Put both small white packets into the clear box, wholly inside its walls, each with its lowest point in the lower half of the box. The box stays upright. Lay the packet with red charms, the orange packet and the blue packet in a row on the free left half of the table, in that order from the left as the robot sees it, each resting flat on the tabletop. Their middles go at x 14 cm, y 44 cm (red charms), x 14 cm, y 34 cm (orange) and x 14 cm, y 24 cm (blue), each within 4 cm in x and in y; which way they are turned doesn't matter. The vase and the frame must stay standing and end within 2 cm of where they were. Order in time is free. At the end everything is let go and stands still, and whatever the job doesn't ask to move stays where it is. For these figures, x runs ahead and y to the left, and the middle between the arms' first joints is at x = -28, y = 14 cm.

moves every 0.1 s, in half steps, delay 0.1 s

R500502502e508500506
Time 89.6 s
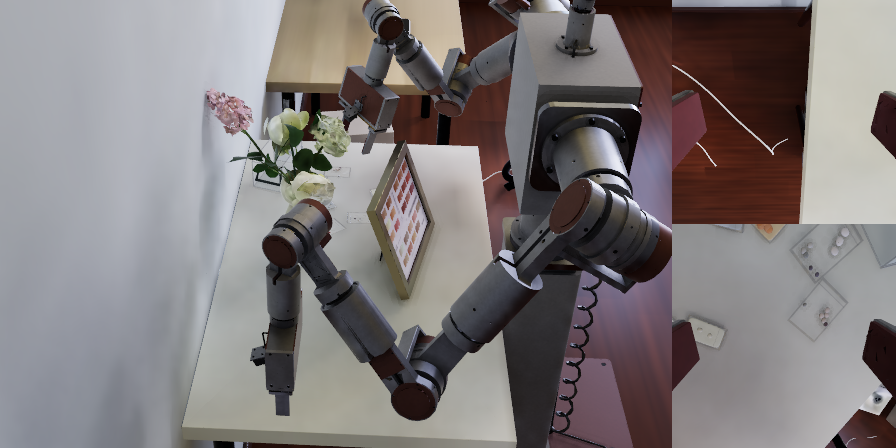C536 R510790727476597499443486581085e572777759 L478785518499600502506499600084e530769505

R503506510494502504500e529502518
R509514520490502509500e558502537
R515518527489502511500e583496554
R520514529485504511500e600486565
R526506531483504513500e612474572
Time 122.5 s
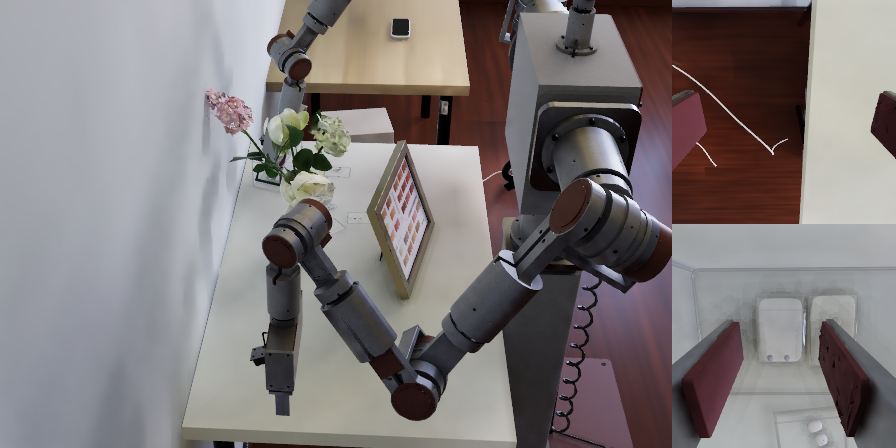C536 R461814731479597507535501594038e519672745 L478785519499600502506499600084e530769505

R500476500500500500514
R500478500
R498490500
hold
hold
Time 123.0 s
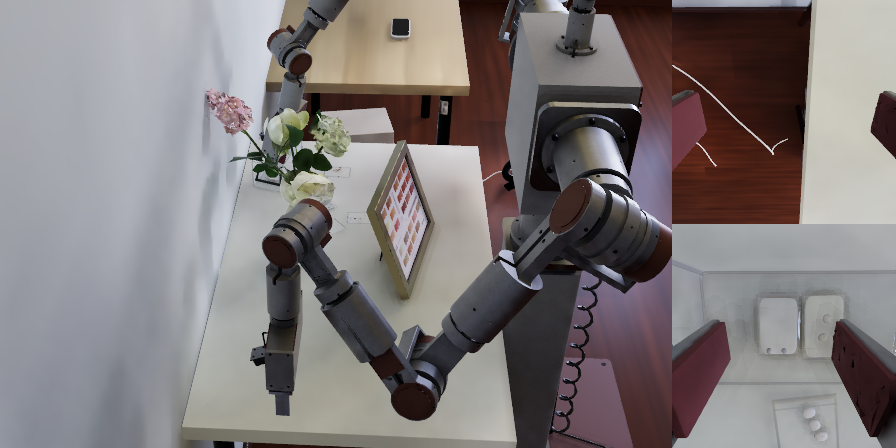C536 R462811731479597508534500594052e521669746 L478785519499600502506499600084e530769505

hold
R504488502e506490506
R510458505500498504500e521468527
R514428505498496508500e541448550
R512410501497494512500e553442559
R506412500497494512500e553448555
R502440498499494510500e536468536
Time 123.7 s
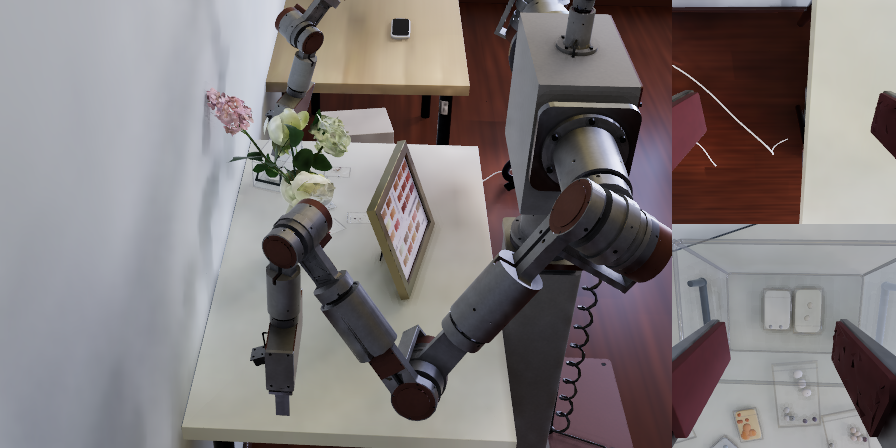C536 R465796732473596505531504595052e528660755 L478785519499600502506499600084e530769505

R498474500e515486515
R500496500
hold
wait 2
R508504496502496498500e500502502
R531516486506480496500e501510510
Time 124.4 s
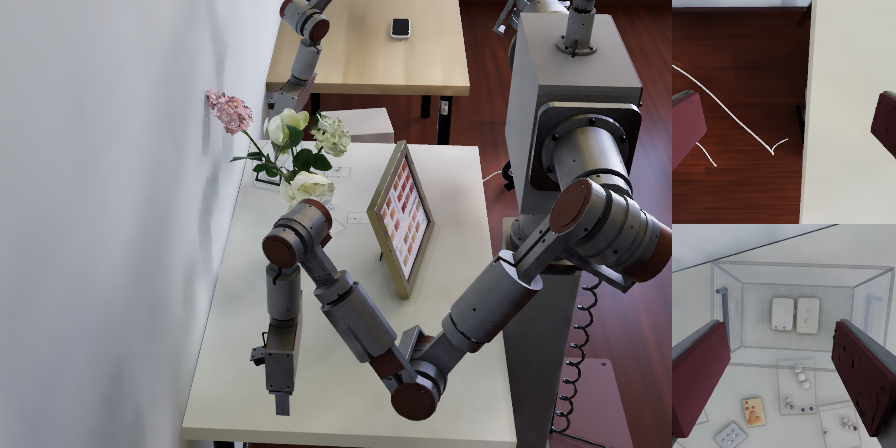C536 R465790731470595504529505596052e532656759 L478785519499600502506499600084e530769505

R557528475508464496500e505518522
R570532464508452498500e508524530
R570528454510442499500e508528534
R561520451508442504500e508530532
R552512453506448506500e510526530
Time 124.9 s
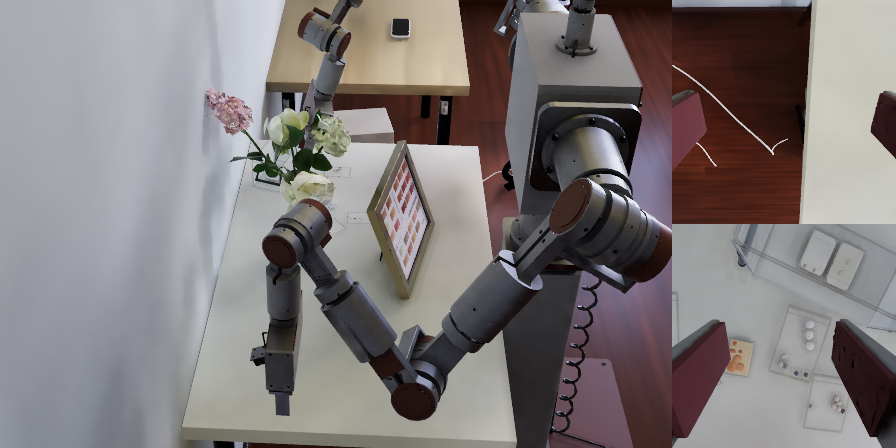C536 R483797721470595499482496598052e534662766 L478785519499600502506499600084e530769505

R536502460504458508500e509520524
R521500475500476506500e507512516
R508500492500492502500e502504506
hold
hold
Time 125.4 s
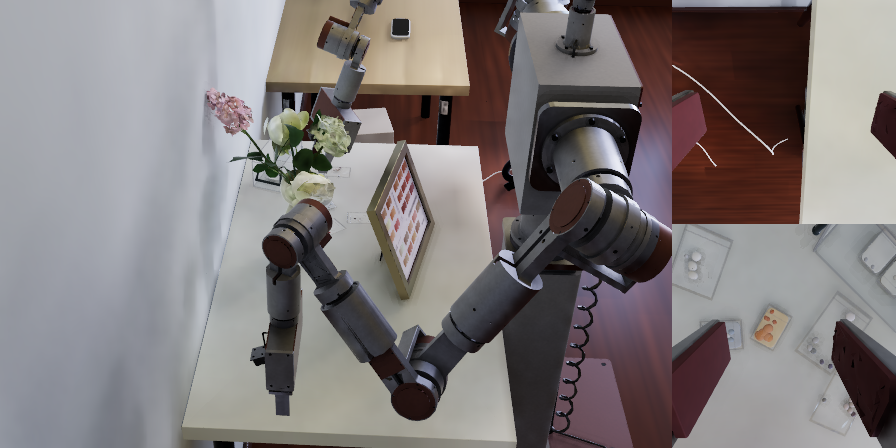C536 R488798715468594494463493593052e535666770 L478785519499600502506499600084e530769505

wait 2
R501504490500498500500e496506498
R506518468498490502500e488524497
R515534439494480504500e480546495
R519542415490476507500e474564493
R523542401488474509500e474574491
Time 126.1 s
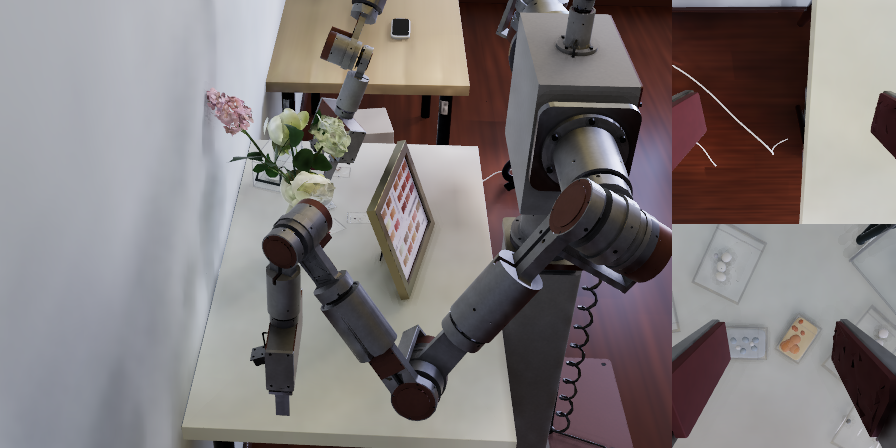C536 R490803706466593489454494588052e532672769 L478785519499600502506499600084e530769505

R525536397486474509500e475578489
R525528401486478509500e481572491
R520518421488482507500e488560493
R513510451492488504500e494536496
R505504482e498512498
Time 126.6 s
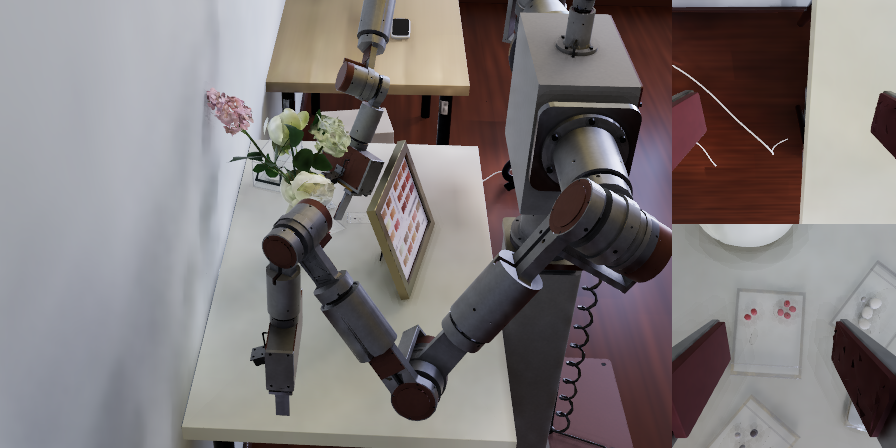C536 R495810680463588470436500577052e527690767 L478785519499600502506499600084e530769505

hold
hold
hold
hold
R498510498500500500512
R498520496500500500512
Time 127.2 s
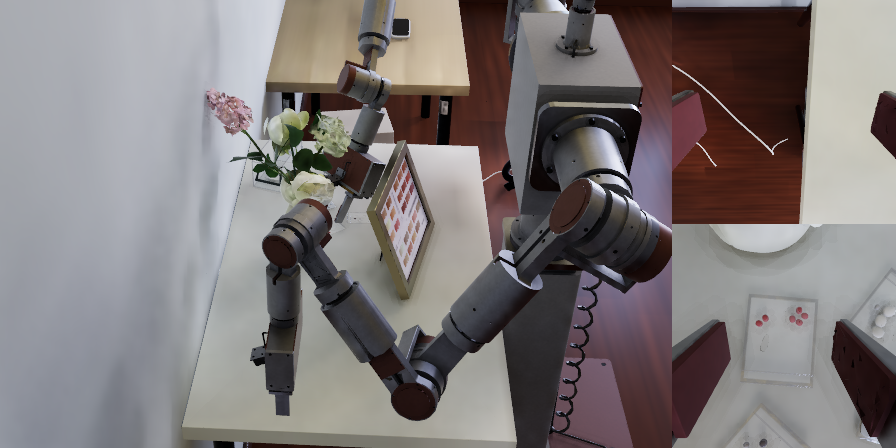C536 R496811680464588470436500577060e526692766 L478785519499600502506499600084e530769505

R498522496
R498520496
R498518496
R500512496
R500508498
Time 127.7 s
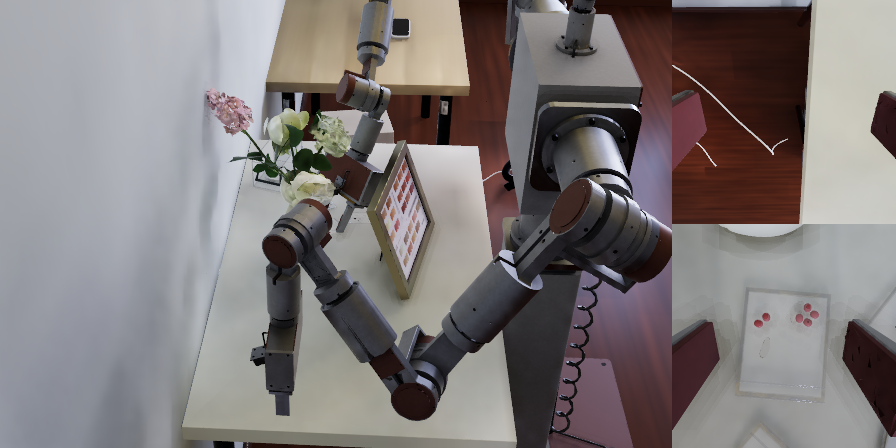C536 R496816679464588470436500577064e525696765 L478785519499600502506499600084e530769505

R500508500
R500506500
hold
R500502500500500500495
R500504500500500500495
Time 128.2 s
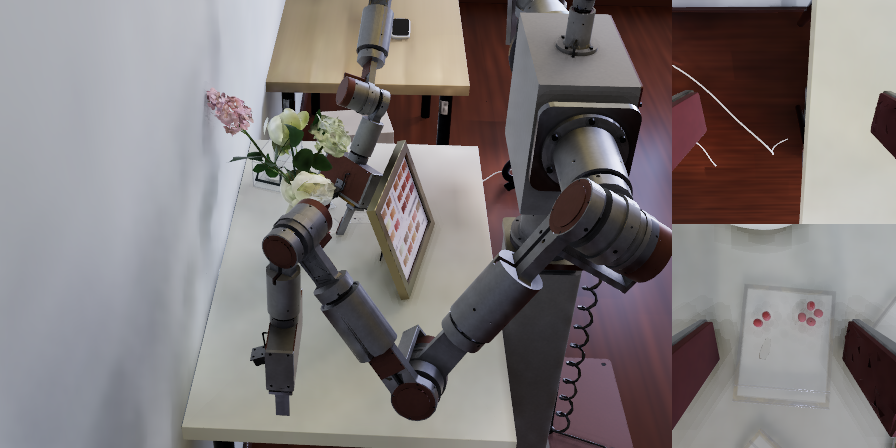C536 R495817679463588470436500577063e525697765 L478785519499600502506499600084e530769505

R500502500500500500493
R500502500500500500494
R500502500500500500491
R500500500500500500491
R500500502500500500491
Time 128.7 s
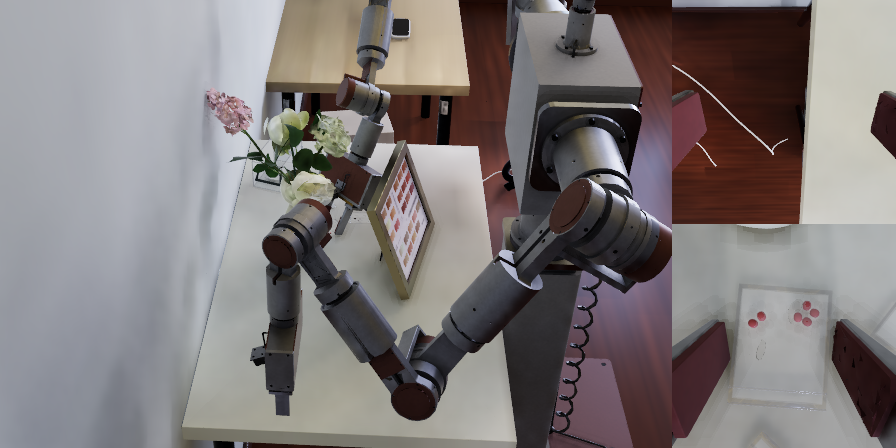C536 R496817678464588469436500577051e525697765 L478785519499600502506499600084e530769505

R500498502500500500491
R500500500500500500495
R500500500500500500495
R500500500500500500495
R500500500500500500506
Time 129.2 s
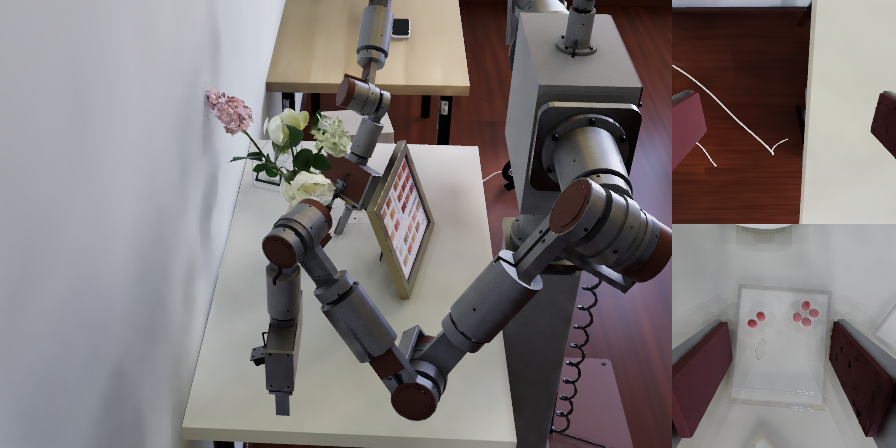C536 R496817678464588469436500577049e525697765 L478785519499600502506499600084e530769505

R502488502
R504476504
R502472506
R502472506
R502482502
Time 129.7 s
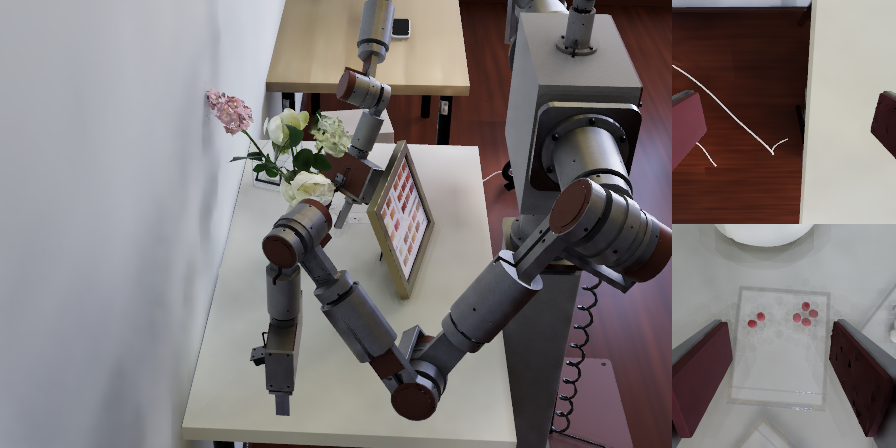C536 R496813679463588469436500577049e526694766 L478785519499600502506499600084e530769505

R502494500
hold
hold
hold
R498498504e502498504
R497496516502506498500e506494508
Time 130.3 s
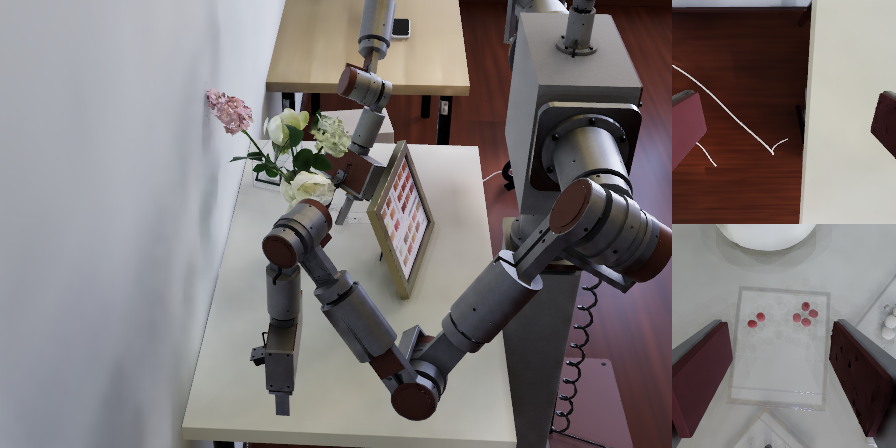C536 R496811679463588469436500577049e527692766 L478785519499600502506499600084e530769505

R496492532504512494500e511488513
R498486546505516490500e517482521
R501480556507522488500e521478527
R505476562507526486500e526476531
R513470563505526482500e532472534
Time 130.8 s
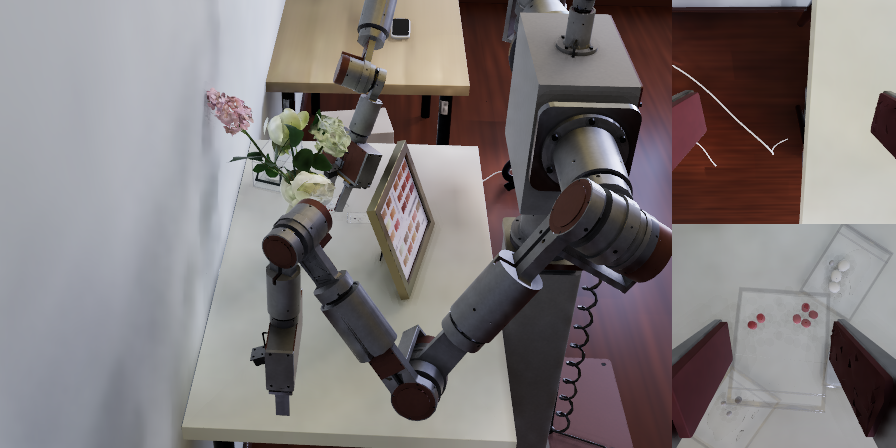C536 R497808691467592479448501585049e531688772 L478785519499600502506499600084e530769505

R521464563503526478500e536470538
R529458559501528476500e540470540
R539452548499528474500e542472540
R546446538495524472500e546474540
R549440525490522470500e548474537
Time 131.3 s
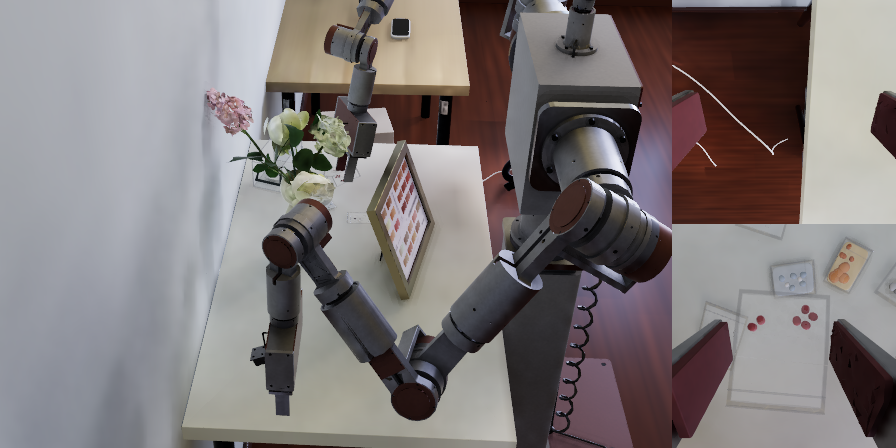C536 R505797706485598486471509595049e541680781 L478785519499600502506499600084e530769505

R551434513488522471500e548478535
R550430503485518473500e548480533
R548428493481514475500e548482531
R543426488481512477500e546486528
R539430486481508481500e539490524
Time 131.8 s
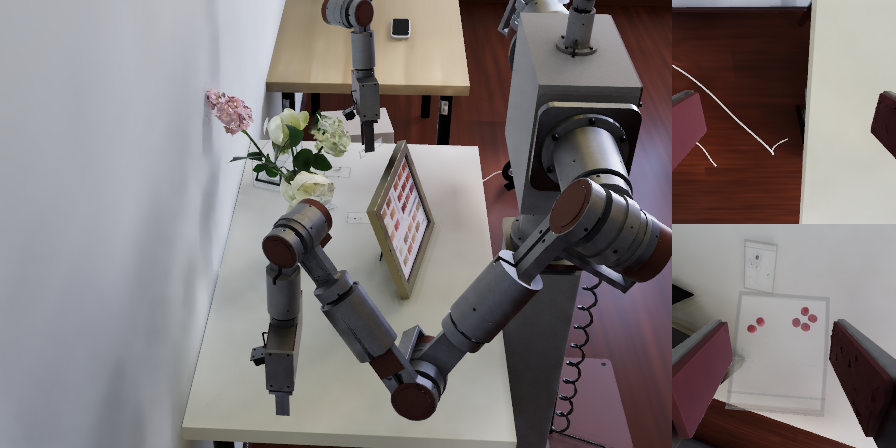C536 R519779707508596473492527596049e553675790 L478785519499600502506499600084e530769505

R533436486481506485500e535492520
R525444487485506487500e529494516
R517460489489504491500e519498511
R510478493494502496500e512498507
R504492498e504498502
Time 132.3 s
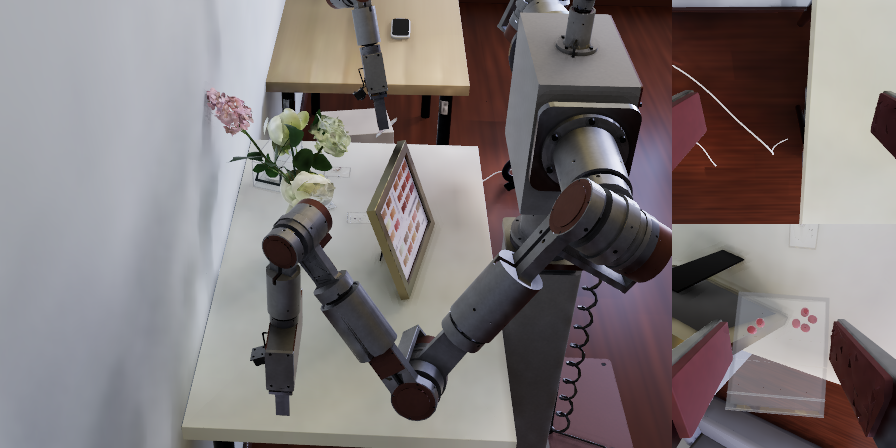C536 R526765704518590460501540592049e561673795 L478785519499600502506499600084e530769505

hold
hold
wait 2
R498498494500496500500e492500494
R495490476506488504500e469492478
R489482452513478511500e442482455
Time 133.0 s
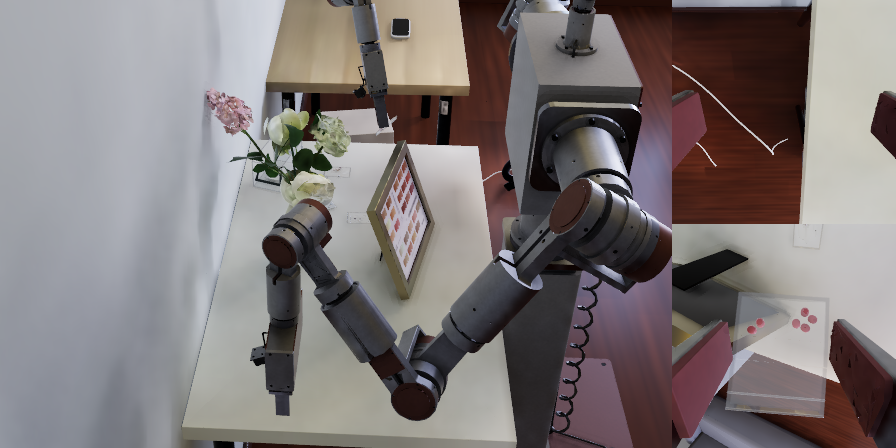C536 R525763701518591462497540592049e556671791 L478785519499600502506499600084e530769505

R486476431517468517500e420474432
R487470409519462521500e405468405
R492468388519458527500e400466383
R499464370518454531500e400468361
R512462355516452533500e409470343
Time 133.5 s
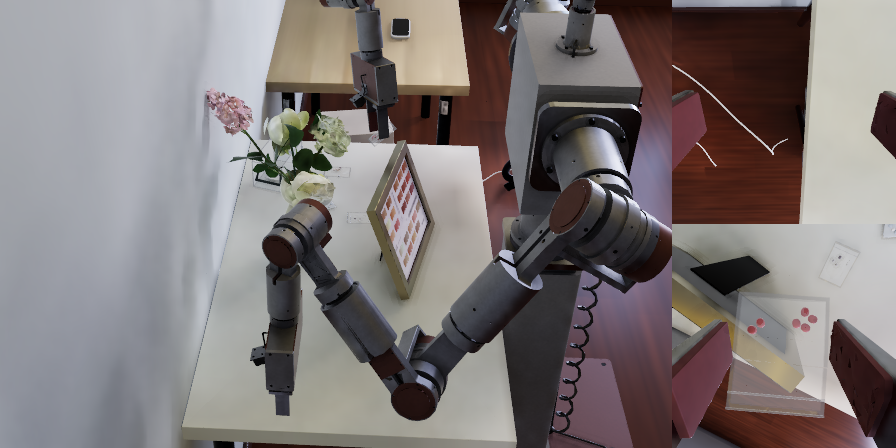C536 R523756679509598481463521590049e537665770 L478785519499600502506499600084e530769505

R526462348512454533500e425474334
R542462348506458532500e443480333
R554464355500462530500e462486342
R563470368495464526500e476492355
R562476391495472520500e489496376
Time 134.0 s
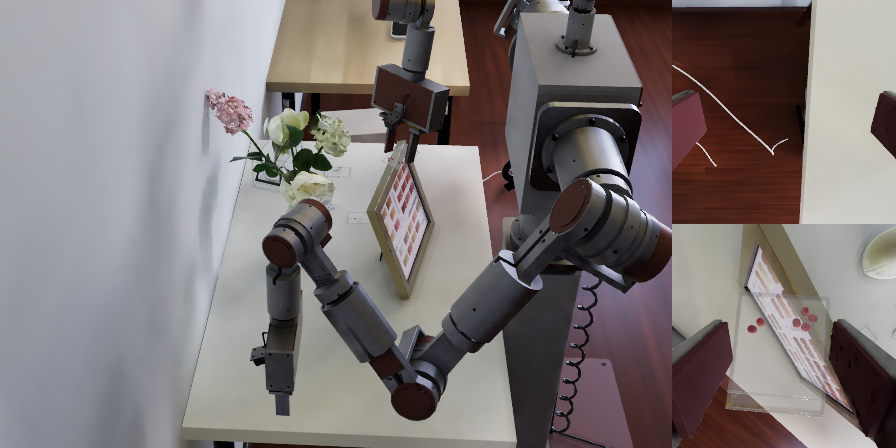C536 R532746639485598486429500570049e521660729 L478785519499600502506499600084e530769505

R552480417495480514500e497498404
R532488454496488508500e499500446
R513496483e501500480
R504500496
hold
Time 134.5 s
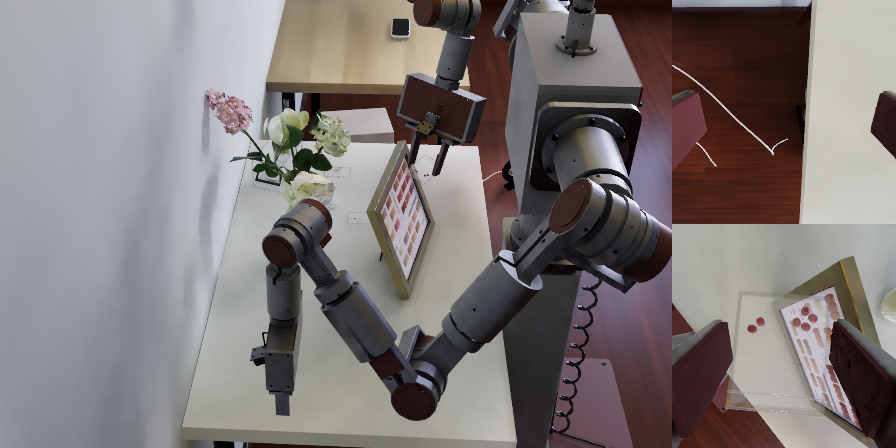C536 R541742625479596480420495560049e519660711 L478785519499600502506499600084e530769505

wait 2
R491506490498502500500e496508496
R470526462494506496500e487536487
R442556427488512493500e477570473
R417588404484516495500e472598463
R400618397484518497500e473622453
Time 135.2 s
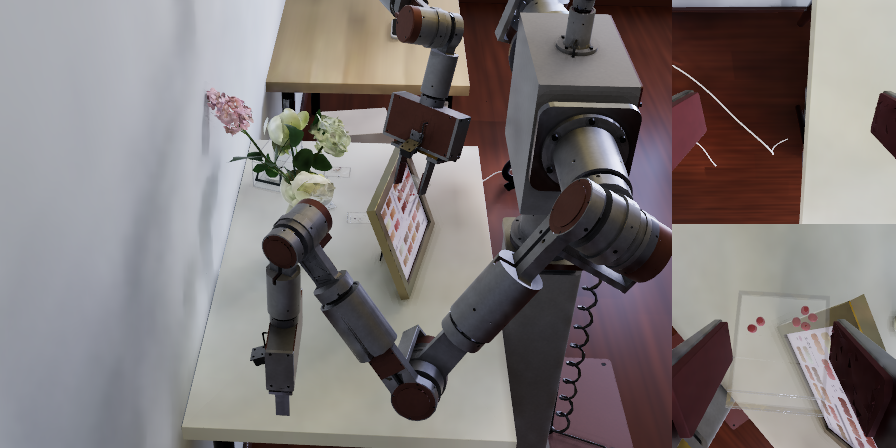C536 R532750613479595475425501566049e516670707 L478785519499600502506499600084e530769505

R395646405488520499500e481638449
R400668419492518502500e493642446
R410676437496514506500e507638446
R428668458500512508500e518624453
R452650470501506510500e522606459
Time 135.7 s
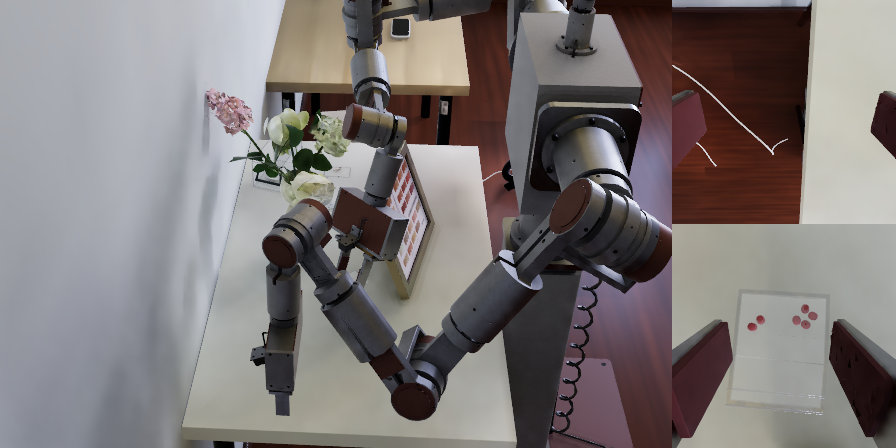C536 R503791592471591471436504577049e514704694 L478785519499600502506499600084e530769505

R469614482502502508500e520578469
R487566491502502504500e515546481
R498524496e506518494
R500504498
hold
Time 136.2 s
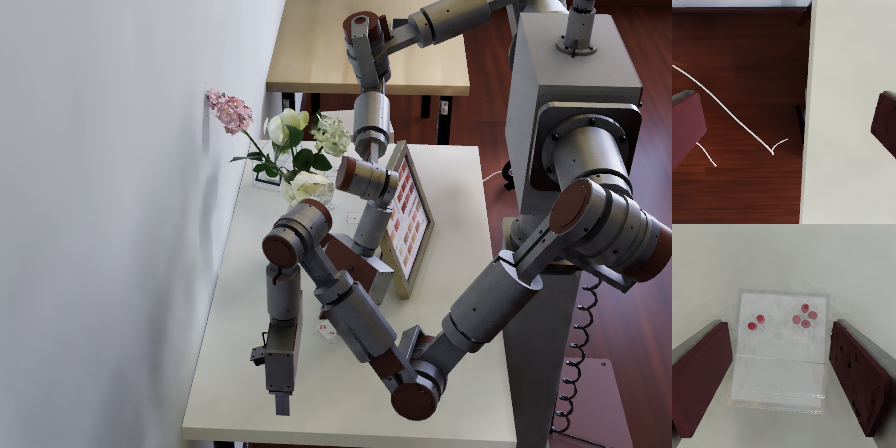C536 R497812589466590473438500579049e518720687 L478785519499600502506499600084e530769505

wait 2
R500510500
R500518500
R502518500
R502516500e508538508
R500512500e509542510
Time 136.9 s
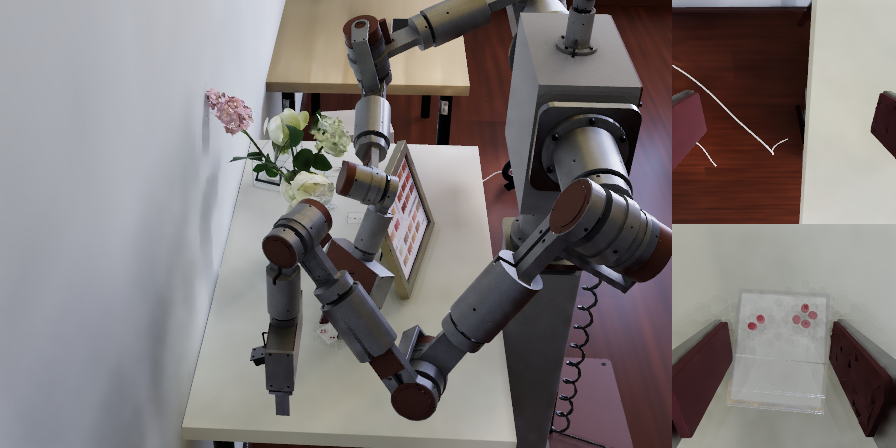C536 R498815588466590473438500578049e518722687 L478785519499600502506499600084e530769505

R502510500
R502506500500500500514
R500504500500500500512
Re504518506
Re504518506
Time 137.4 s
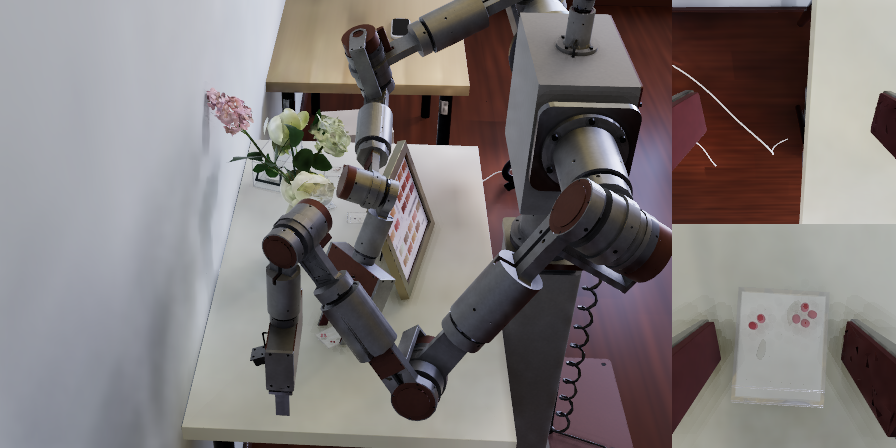C536 R498817588466590473438500578062e519727688 L478785519499600502506499600084e530769505

R502488502
R504476504
R502474504
R502472504e501508512
R502480504e503518510
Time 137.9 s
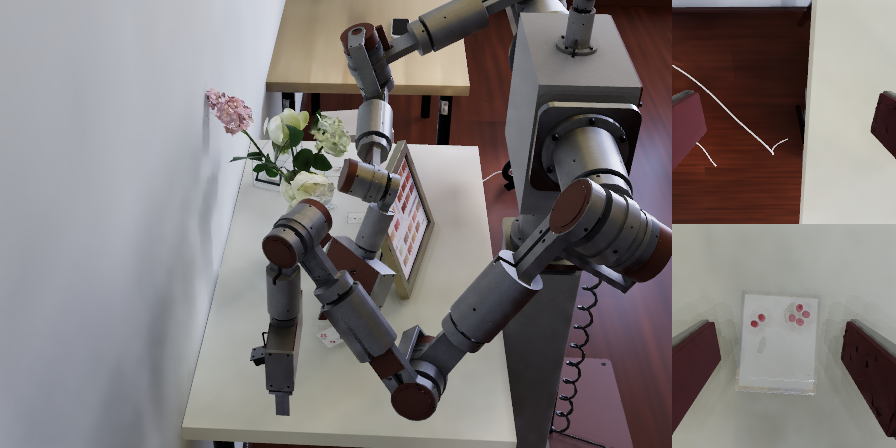C536 R498811589466590473438500579062e519727689 L478785519499600502506499600084e530769505

R500494502
hold
hold
hold
hold
hold
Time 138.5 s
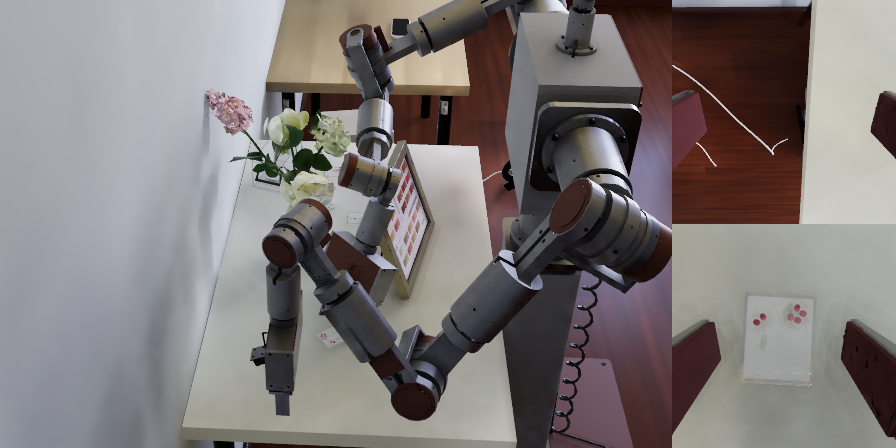C536 R498811589466590473438500579062e519728691 L478785519499600502506499600084e530769505

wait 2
R504490502502496500500e496494502
R510458507504486500500e489472511
R521416517508474502500e479444521
R536380530512464501500e473420527
R554356543516452503500e474398533
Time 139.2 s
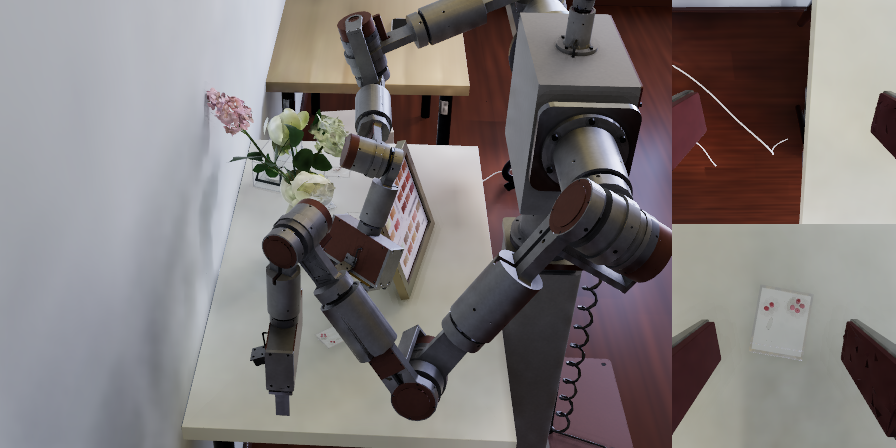C536 R503798592470591473427496568062e517720694 L478785519499600502506499600084e530769505

R567346562522442507500e478382537
R582344582526436509500e486372539
R587352599531432510500e496368540
R584370612533432514500e506374538
R578390614533438516500e514386533
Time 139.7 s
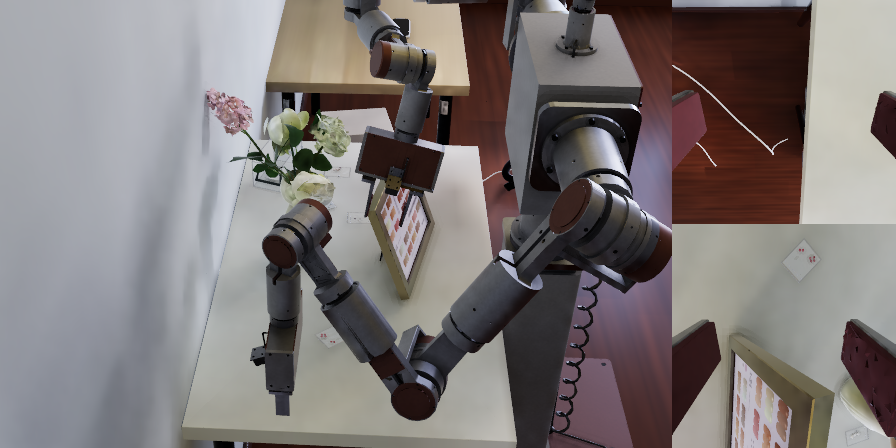C536 R524758613478596481403480511062e513689703 L478785519499600502506499600084e530769505

R564414605531448514500e518402529
R545440584525460511500e517426523
R523466551514478507500e511458515
R507488518504494504500e504484506
R500498504
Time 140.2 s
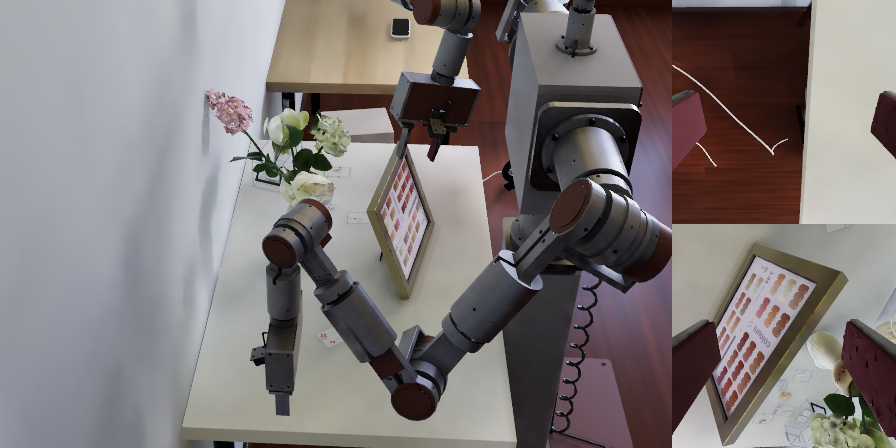C536 R538741635474596493408473470062e516669710 L478785519499600502506499600084e530769505

hold
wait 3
R494502508502500498500e500500508
R484510531506504492500e498504536
R471518560507508482500e498508574
R462526584507512474500e504512608
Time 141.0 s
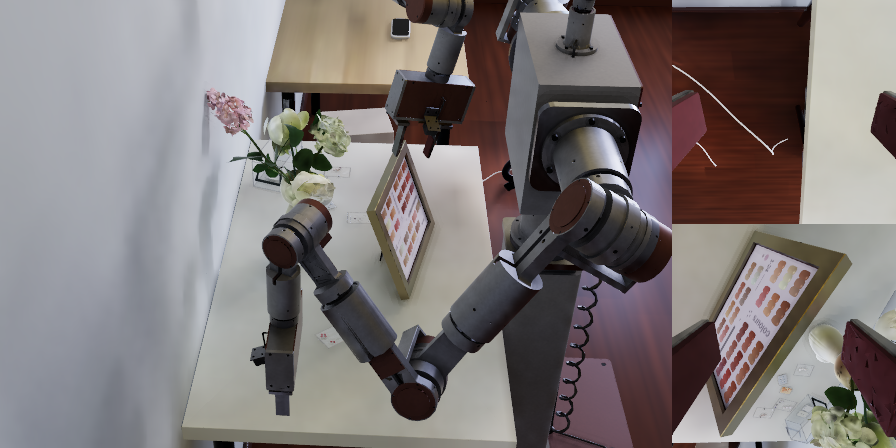C536 R535742640478597496407478470062e516669716 L478785519499600502506499600084e530769505

R460530604504516466500e513516633
R464532620500520460500e528522655
R471532626492524456500e545526662
R477532625484526457500e563530665
R482528619478530461500e578532656
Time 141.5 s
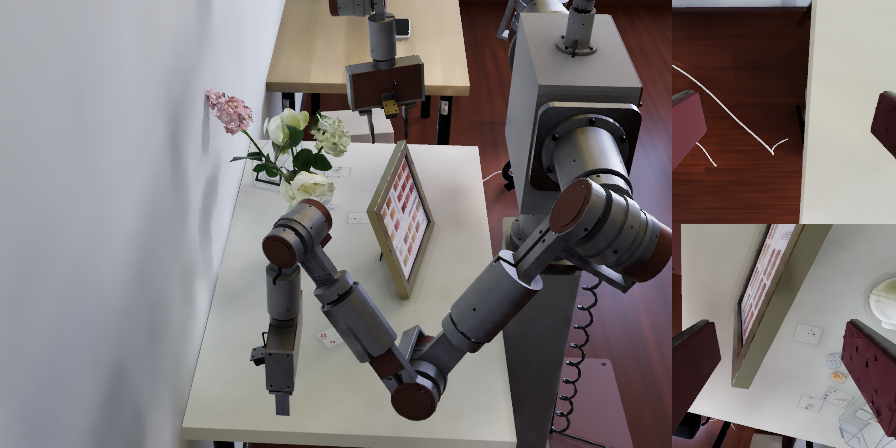C536 R526751670513599495402512484062e524675753 L478785519499600502506499600084e530769505

R486526611474530465500e590530641
R489522603470530472500e597528625
R491518593471530478500e596526605
R492516579475528485500e586522582
R493512556481522491500e567516557
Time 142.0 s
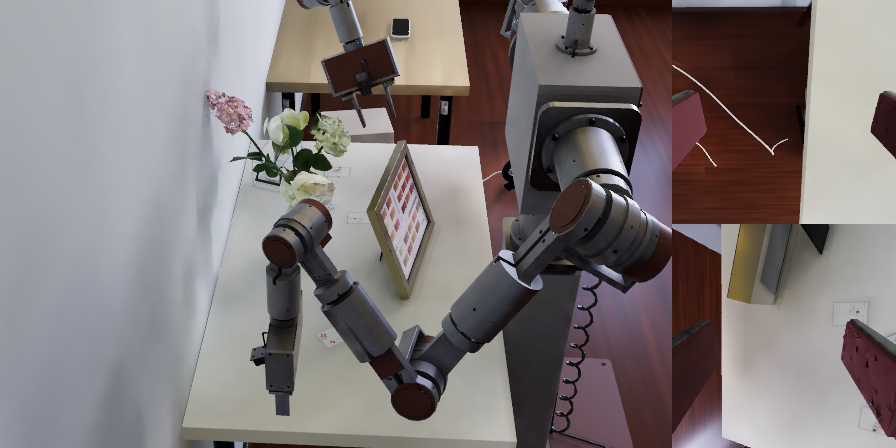C536 R523757697533587464407537503062e546682786 L478785519499600502506499600084e530769505

R496508534490514495500e540508530
R499502514496506498500e515502511
R500500502
hold
hold
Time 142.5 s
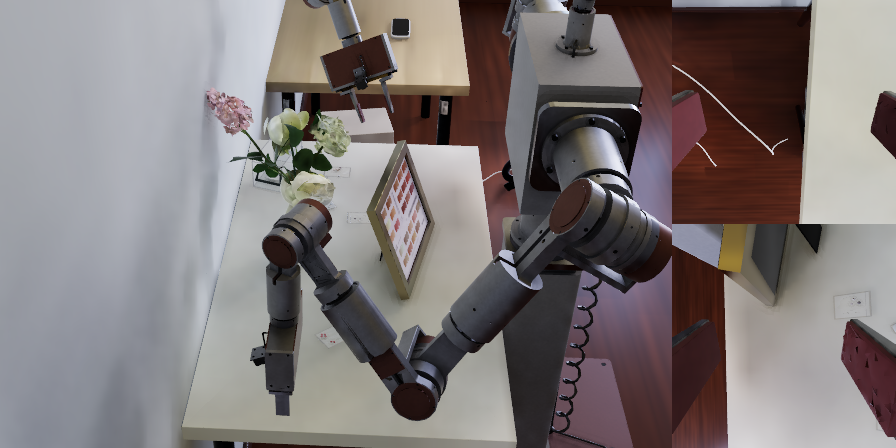C536 R522758703533583455409540508062e554684793 L478785519499600502506499600084e530769505

hold
R492512500500498502500e494502496
R470542498501492510500e481512489
R446580495501484520500e465524478
R430612496501476526500e454536470
R426632496504470530500e448548465
R430642496504466532500e450554461
